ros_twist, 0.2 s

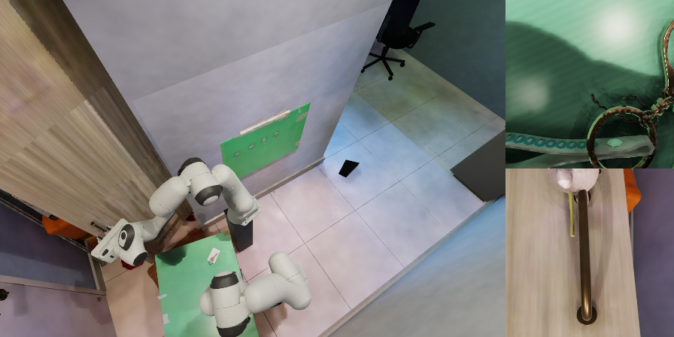R 653 -384 459, 47 -84 -27, 88 48 3, 44. L 279 96 31, -15 -14 -98, 81 -59 -4, 67. Camera 210 282 1671, -26 -43 -86, -86 52 0

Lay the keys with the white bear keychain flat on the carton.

right_twist: {linear: {x: 0.001, y: -0.002, z: 0.001}, angular: {x: 0.00, y: 0.00, z: 0.00}}
right_gripper: {position: 0.044}
left_twist: {linear: {x: 0.000, y: 0.000, z: 0.000}, angular: {x: 0.00, y: 0.00, z: 0.00}}
left_gripper: {position: 0.070}
